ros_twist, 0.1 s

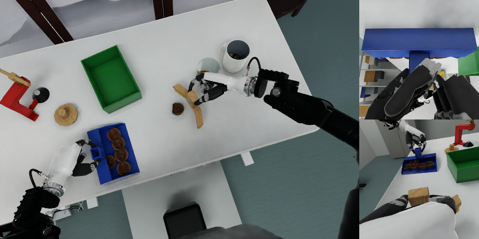R 436 -123 115, -26 89 -37, 96 20 -20, 37, tips -18 136 187, -13 184 188, -25 143 149, -46 147 143, -68 151 138. L 353 201 70, 6 -76 -64, 100 7 1, 34, tips 44 115 189, 44 187 194, 49 130 148, 69 135 140, 89 138 129. Camera 191 -17 810, 26 -7 -96, -26 -96 0

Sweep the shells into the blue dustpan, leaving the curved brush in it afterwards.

right_twist: {linear: {x: -0.017, y: 0.015, z: -0.069}, angular: {x: 0.10, y: 0.04, z: -0.38}}
right_gripper: {position: 0.013}
right_thumb: {thumb_x: 0.000, thumb_y: 0.000, thumb_z: 0.000}
right_index: {index_x: 0.000, index_y: 0.000, index_z: 0.000}
right_middle: {middle_x: 0.000, middle_y: 0.000, middle_z: 0.000}
right_ring: {ring_x: 0.000, ring_y: 0.000, ring_z: 0.000}
right_little: {little_x: 0.000, little_y: 0.000, little_z: 0.000}
left_twist: {linear: {x: 0.000, y: 0.000, z: 0.000}, angular: {x: 0.00, y: 0.00, z: 0.00}}
left_gripper: {position: 0.012}
left_thumb: {thumb_x: 0.000, thumb_y: 0.000, thumb_z: 0.000}
left_index: {index_x: 0.000, index_y: 0.000, index_z: 0.000}
left_middle: {middle_x: 0.000, middle_y: 0.000, middle_z: 0.000}
left_ring: {ring_x: 0.000, ring_y: 0.000, ring_z: 0.000}
left_little: {little_x: 0.000, little_y: 0.000, little_z: 0.000}
